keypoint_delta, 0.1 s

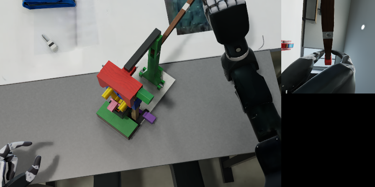R 135 761 463, -41 -10 91, -11 -98 -16, 16, tips 19 95 171, 20 132 188, 2 93 123, -16 98 125, -34 101 121. L -237 862 110, 82 8 56, -44 -53 72, 30, tips 11 91 169, 14 141 181, 20 94 118, 37 92 111, 53 94 119. Camera 1018, 0 96 27, 100 0 0

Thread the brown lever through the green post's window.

R497502495499484499502515504t500500500i500500500r500500500 L500500500498497503502502497t500500500i500499500
